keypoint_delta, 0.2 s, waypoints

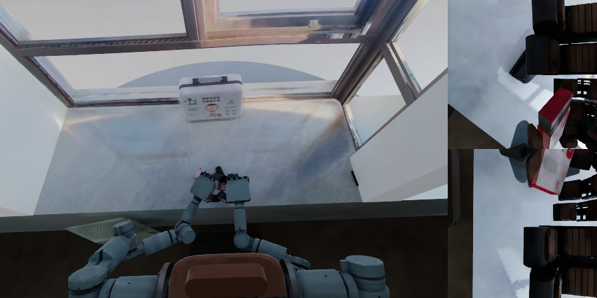R 27 1127 340, 8 99 6, -36 9 -93, 33, tips -70 -74 106, -79 -123 116, -53 -125 110, -14 -82 62, 5 -92 52. L -25 1134 347, 53 85 3, 16 -13 98, 34, tips -72 78 104, -78 129 113, -49 126 108, -12 83 62, 8 92 54. Camera 1244, -2 90 44, 100 2 0

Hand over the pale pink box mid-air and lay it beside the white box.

R500499499507498518493502482t497504504i497494502m492482505r500500500l500500500 L500500500499501495500500504t502501499r500500499l500500500
